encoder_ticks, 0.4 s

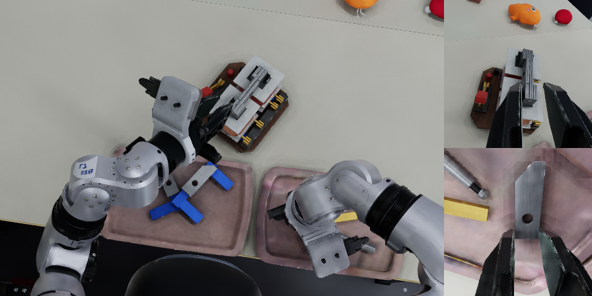R joints -90 -61 87 -8 -35 -58 51, 220 -116 20, 0 0 -100, -50 87 0, 20. L joints -45 21 -4 -26 -85 67 50, 338 21 140, 76 -50 -42, -41 -87 29, 19. Camera 84 -18 916, 24 3 -97, 14 -99 0
1021,1358,3036,1961,1651,1388,2633,20,1534,2282,1999,1751,1080,2814,2623,19

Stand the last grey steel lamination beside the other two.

974,1340,3040,1951,1716,1364,2664,0,1534,2282,1999,1751,1080,2814,2623,20
